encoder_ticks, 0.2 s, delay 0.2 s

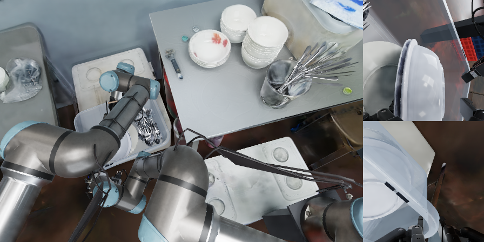R joints 141 -5 68 -192 -104 -9, 473 301 -273, 57 32 -75, -73 62 -29, 26. L joints 56 0 31 -72 -83 -83, 616 184 -267, -54 52 -66, -47 46 75, 88. Camera 148 -4 756, 37 -13 -92, -32 -95 0
3655,1995,2817,-134,861,1942,26,2683,2045,2396,1231,1105,1107,88

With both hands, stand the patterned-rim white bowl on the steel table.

3655,1995,2817,-134,861,1942,0,2684,2037,2407,1234,1104,1092,87
